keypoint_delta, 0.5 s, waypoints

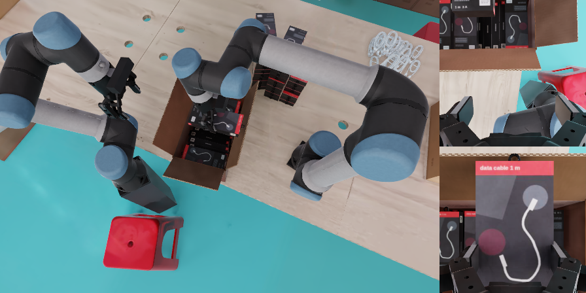R -21 803 399, 23 97 -6, -26 0 -97, 67. L -272 686 391, 25 97 -6, -27 1 -96, 85. Camera 1122, -1 94 35, 100 1 0

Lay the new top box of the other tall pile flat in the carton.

R467654511496499488503499510 L500500500499500496502500504
